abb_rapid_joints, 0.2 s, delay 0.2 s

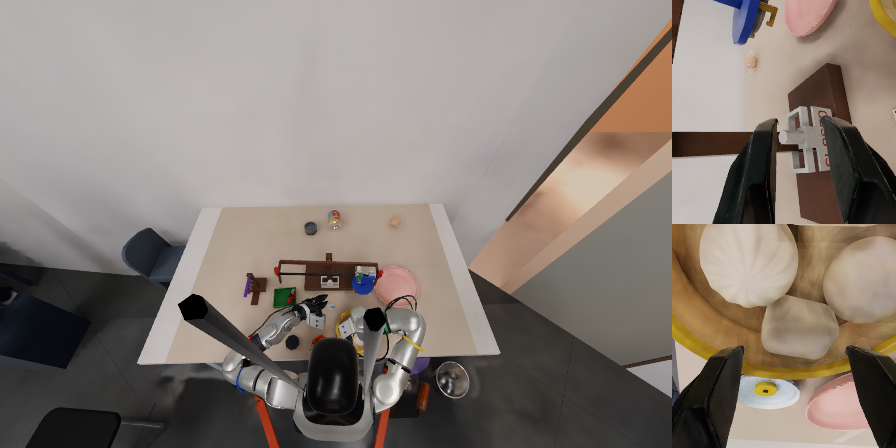R joints -110 -48 95 -39 31 76 58, 234 -110 82, 15 -24 -96, 92 39 4, 59. L joints -31 68 -27 -37 3 10 -26, 298 47 156, 60 -71 -37, -46 7 -88, 25. Camera -71 -6 1077, 63 2 -78, 3 -100 0
T_ROB_R: MoveAbsJ [-109.9,-48.4,95.0,-38.9,30.8,75.7,58.3], vmax, fine, tool0;
T_ROB_R: g_MoveTo 59.0;
T_ROB_L: MoveAbsJ [-30.7,67.9,-26.5,-37.1,3.4,10.3,-26.3], vmax, fine, tool0;
T_ROB_L: g_MoveTo 24.8;

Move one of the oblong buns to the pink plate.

T_ROB_R: MoveAbsJ [-112.4,-43.7,98.4,-35.3,30.4,74.9,59.9], vmax, fine, tool0;
T_ROB_R: g_MoveTo 59.9;
T_ROB_L: g_MoveTo 25.6;
